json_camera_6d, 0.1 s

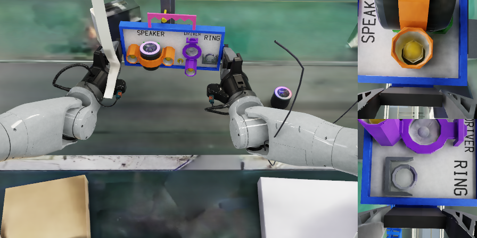R 132 -168 898, -19 -77 61, 2 -62 -78, 56. L -175 -188 907, 33 -74 59, -2 62 78, 56. Camera 855, 1 -58 -81
{"right": {"position": [0.132, -0.168, 0.898], "rotation": [-0.981, 0.138, -0.137, 0.021, -0.624, -0.781], "gripper": 0.056}, "left": {"position": [-0.175, -0.188, 0.907], "rotation": [0.945, 0.265, -0.190, -0.016, 0.621, 0.784], "gripper": 0.056}}

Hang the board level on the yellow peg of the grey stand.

{"right": {"position": [0.134, -0.188, 0.916], "rotation": [-0.981, 0.138, -0.134, 0.018, -0.630, -0.777], "gripper": 0.015}, "left": {"position": [-0.173, -0.208, 0.924], "rotation": [0.946, 0.266, -0.186, -0.020, 0.621, 0.784], "gripper": 0.014}}
